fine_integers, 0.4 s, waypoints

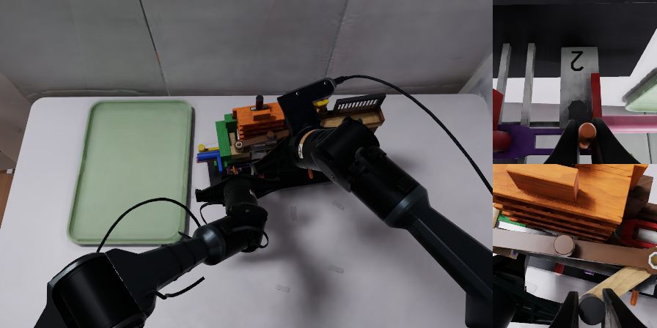R 371 -64 257, 46 20 -87, 39 -92 0, 13. L 383 31 100, 70 9 -71, -14 99 -1, 8. Camera 67 12 864, 41 -1 -91, -1 -100 0
37116,-6412,25678,-28784,-5923,-7704,1319,38331,3126,9990,-1710,23589,557,754

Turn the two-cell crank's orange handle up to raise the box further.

37115,-6412,25678,-28785,-5921,-7702,0,38307,3184,9920,-1645,23563,670,2706
